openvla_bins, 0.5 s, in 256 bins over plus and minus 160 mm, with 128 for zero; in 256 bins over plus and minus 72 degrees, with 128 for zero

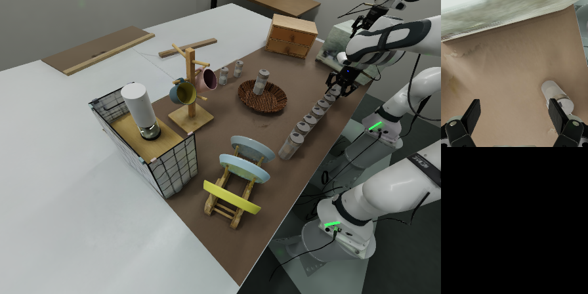R 773 -595 992, -11 58 81, 42 77 -49, 87. L 576 -267 906, -11 57 81, -57 -71 42, 57. Camera 619, 11 -58 -81

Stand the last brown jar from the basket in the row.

128 128 128 128 128 128 254 128 127 128 128 128 128 49
